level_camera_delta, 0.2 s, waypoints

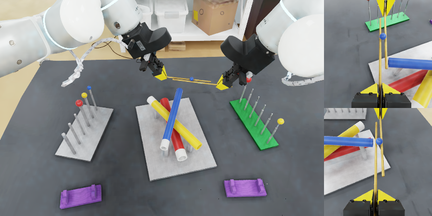R 174 470 498, -48 87 9, 19 1 98, 3. L -5 468 542, 48 87 -8, -18 0 -98, 4. Camera 592, -1 75 66, 100 1 0

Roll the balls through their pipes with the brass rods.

R510491496500500500497 L514489497500501499496
